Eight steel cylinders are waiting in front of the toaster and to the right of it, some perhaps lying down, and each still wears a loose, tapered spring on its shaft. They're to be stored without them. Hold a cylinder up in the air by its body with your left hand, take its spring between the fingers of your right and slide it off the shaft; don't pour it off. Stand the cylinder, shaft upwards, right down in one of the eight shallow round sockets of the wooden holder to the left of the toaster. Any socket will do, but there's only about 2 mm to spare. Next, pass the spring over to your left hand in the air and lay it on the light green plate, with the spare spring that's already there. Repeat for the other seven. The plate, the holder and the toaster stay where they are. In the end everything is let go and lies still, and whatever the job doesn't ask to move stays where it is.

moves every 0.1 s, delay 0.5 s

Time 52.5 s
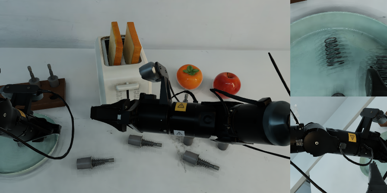C543 R479583327404517523529567568029 L437623345500587549600501496017

R504498500503499500500 L501500500500500500514
R507496500506499499500 L501500500500500500508
R509494500508499498500 L500489499
R509494499509499497500 L500478499
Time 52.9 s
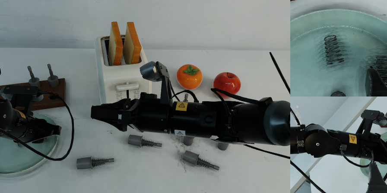C543 R479582327404517523528567569029 L437623345501587549600501496017

R509494499509499497500 L500472499
R509495499509499497500 L500469501
R509495499509499497500 L504473499499505502500
R509495498509499497500 L507478496497509504500
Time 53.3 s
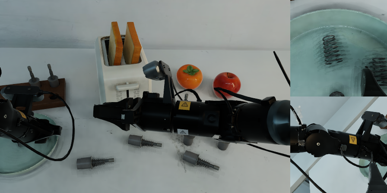C543 R481581327404516523528564572029 L437623345501587549600501496025

R509495498509499498500 L511483493494514507500
R509495498508498498500 L513486491492516509500
R510496499508498497500 L514488491491518510508
R510496498508499497500 L513489490491519511508
